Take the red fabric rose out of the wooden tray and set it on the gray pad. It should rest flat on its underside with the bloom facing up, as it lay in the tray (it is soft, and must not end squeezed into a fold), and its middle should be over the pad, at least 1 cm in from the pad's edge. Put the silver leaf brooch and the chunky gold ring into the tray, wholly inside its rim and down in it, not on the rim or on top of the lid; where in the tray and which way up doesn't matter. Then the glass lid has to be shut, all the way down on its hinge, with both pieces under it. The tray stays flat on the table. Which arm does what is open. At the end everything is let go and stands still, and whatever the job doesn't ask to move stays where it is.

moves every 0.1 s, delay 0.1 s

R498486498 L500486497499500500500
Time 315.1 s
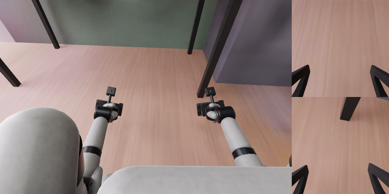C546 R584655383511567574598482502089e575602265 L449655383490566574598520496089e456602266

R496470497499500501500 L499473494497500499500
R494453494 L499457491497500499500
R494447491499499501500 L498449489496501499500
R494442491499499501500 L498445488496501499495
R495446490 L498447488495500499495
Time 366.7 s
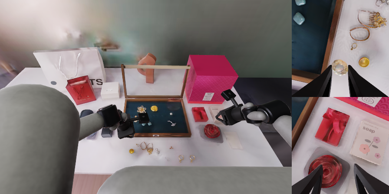C545 R592640354478583552592500540046e611582248 L487651337526596508525501403023e427570271

L530497522500481498500
L532496522500481498500
L534497521500482498500
L533497520499482497500
L533497520500481497500
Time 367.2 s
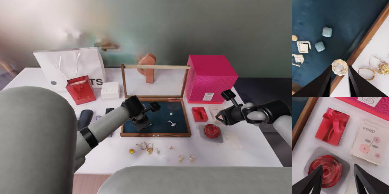C545 R592640354478583552592500540046e611582248 L502651348523596517556501417023e444585277

L532496521500481498500
L534497520500482498500
L532497520500483498500
L521497512500489498500
L514507504498494499500
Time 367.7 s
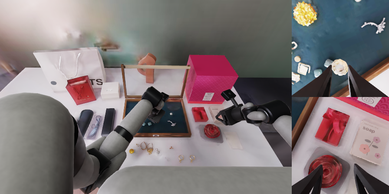C545 R592640354478583552592500540046e611582248 L516650359519595525578500438023e468594280

L505517503497495501500
L504519503497496502500
L507512504498497500500
L506504504
L502503503
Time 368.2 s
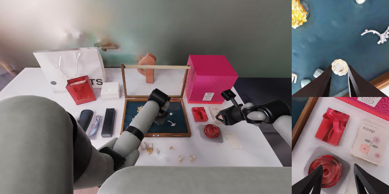C545 R592640354478583552592500540046e610582248 L519657359516596522583499444023e477595281

L501506501
L499507500499500501500
L499506501e499495505
L500505502
L501504503
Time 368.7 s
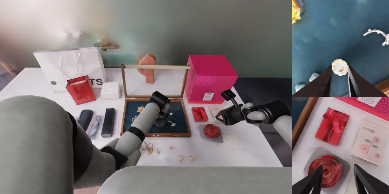C545 R592640354478583552592500540046e610582248 L519662359515597521583499444023e478594281

L500502503
L499500502
L499498502
L499498501
L499499501
L498499501
L499498501
L499498501
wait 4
L500499500500500500518
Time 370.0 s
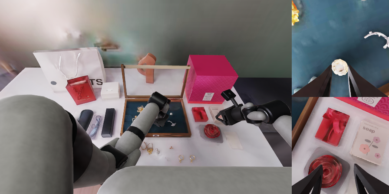C545 R592640354478583552592500540046e610582248 L519663360516596521583499444023e478594282

L500499500500500500518
L500499500499500500512
hold
hold
hold
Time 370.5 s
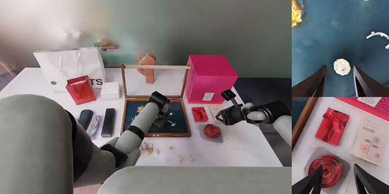C545 R592640354478583552592500540046e610582248 L519663360515597521583499444039e478594282

L501486499
L501473499
L500458505502502501500
L499453508503504502500
L494459515506509505500
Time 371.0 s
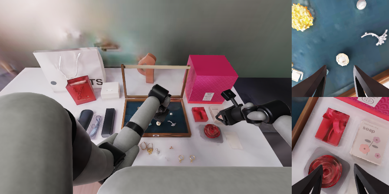C545 R592640354478583552592500540046e610582248 L519651361514596522583501444039e476592284

L491467521508512508500
L488473523509513510507
L488474525509513510507
L488475524509513510506
L486475524509513510500
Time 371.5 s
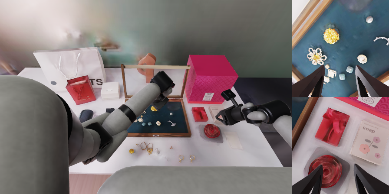C545 R592640354478583552592500540046e610582248 L515636371506594534568521429045e467581293

L486475524509513510505e480464517
L486474525509513510500e482462516
L485472527509513510505
L485472527509513510500
L486473525509512510505
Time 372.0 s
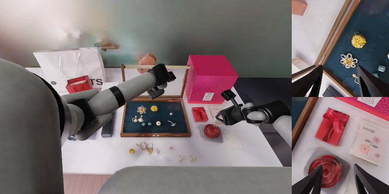C545 R592640354478583552592500540046e611582248 L510624383502588547544542421051e459565300

L486474524509512510500
L487475524509513510500
L486474524509513511500
L485474523509512511505
L486474523509512510505
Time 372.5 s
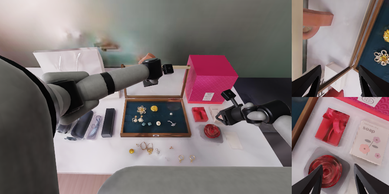C545 R592640354478583552592500540046e611582248 L505611395500579562517561422055e454553303

L488479519507511508505
L489484516505508507500
L493493508502504505500
L498498501
L500501498
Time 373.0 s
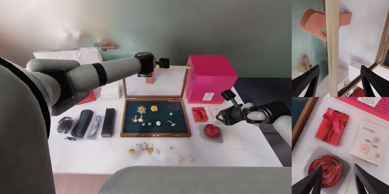C545 R592640354478583552592500540046e611582248 L501603403501572569500569428060e452546303

hold
hold
hold
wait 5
L500509509
L500518517
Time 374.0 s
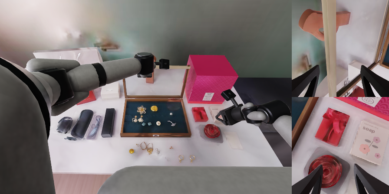C545 R592640354478583552592500540046e611582248 L501604404501572569499569428060e453546303

L500523517
L506524512
L506515495
L504505479
L502500467500500499495
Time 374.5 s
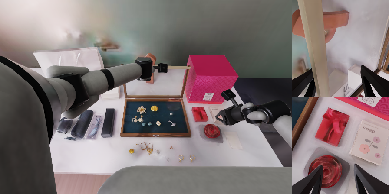C545 R592640354478583552592500540046e611582248 L501612407501572569498569428061e457551304

L497502463499499499495
L496504475499499499494
L496506475499499500490
L497506469500499500490
L499507467499499499493
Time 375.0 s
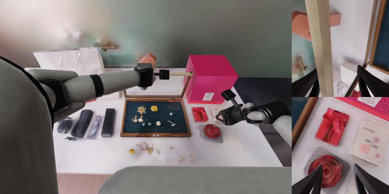C545 R592640354478583552592500540046e611582248 L502612393502572569498569428048e448550300

L497510468499498499490
L496509467500498500490
L498509469500499500492
L498514471503499500495
L498516472506499500500
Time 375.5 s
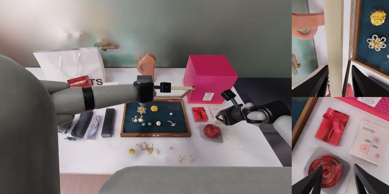C545 R592640354478583552592500540046e611582248 L502616377502572570499570428032e441553295

L499518474505499500500
L498520477505499500500
L498521478507499500500
L499518482506499500500
L499523481505499500500
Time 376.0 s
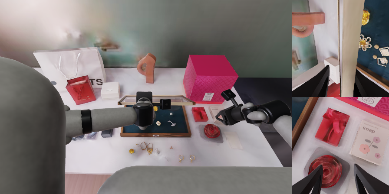C545 R592640354478583552592500540046e611582248 L501626366502565576499576435030e439563288

L499525481507499500500
L499521485506499500500
L498525484505499500500e503528479
L500526486507500500500e505532474
L500520489505499499500
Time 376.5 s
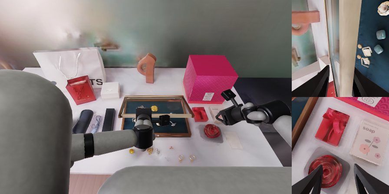C545 R592640354478583552592500540046e611582248 L500638357501556583499583444030e439574281

L500522488503499500500
L501518495506500500500
L502518497506500499500e509523479
L501517496504499499500e509523477
L501516492
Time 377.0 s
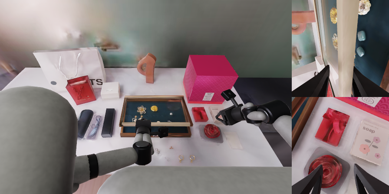C545 R592640354478583552592500540046e611582248 L500649353501550587498587450030e442585272

L502513491
L501503493
L501496494e500508483
L500494493e499508481
L500497495
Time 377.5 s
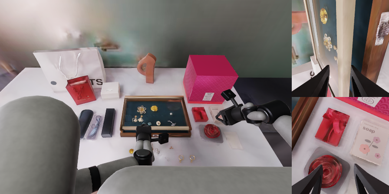C545 R592640354478583552592500540046e611582248 L500654348501550587499587450030e443590265

L499498495
L500496495
L499496494e499504486
L500497492e500505484
L498502491
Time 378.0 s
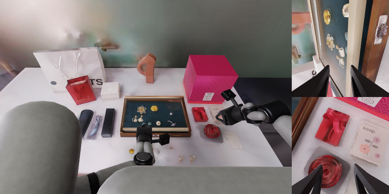C545 R592640354478583552592500540046e611582248 L501652346502548588499588452030e443592261

L499501496
hold
L500498501
hold
L499498500
L499498501
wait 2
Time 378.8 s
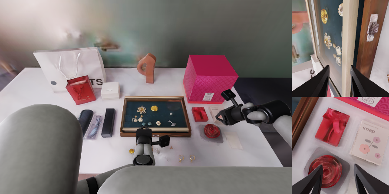C545 R592640354478583552592500540046e611582248 L500653345502549587499587451030e442592259

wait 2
L499490494
L499480489
L496470485500501500521
L490465485499501501521
L487465490500500502531
L488471493501500501520e483484497
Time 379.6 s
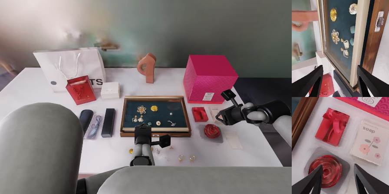C545 R592640354478583552592500540046e611582248 L499640339502550587500587450054e436587258

L493485495500500501511e491493495
L496497497
L498503497
hold
hold
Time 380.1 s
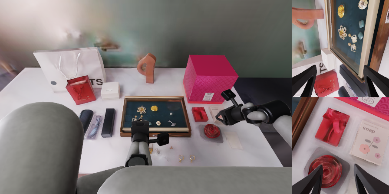C545 R592640354478583552592500540046e611582248 L497634338502549587500587451069e432584257

hold
hold
hold
hold
hold
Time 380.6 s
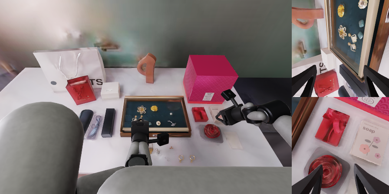C545 R592640354478583552592500540046e611582248 L497634338502549587500587451069e432584257

hold
hold
hold
hold
hold
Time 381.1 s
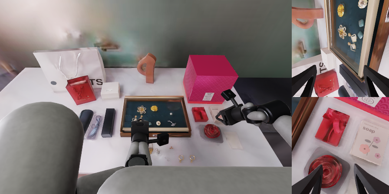C545 R592640354478583552592500540046e611582248 L497635338502549587499587451069e432584257

done
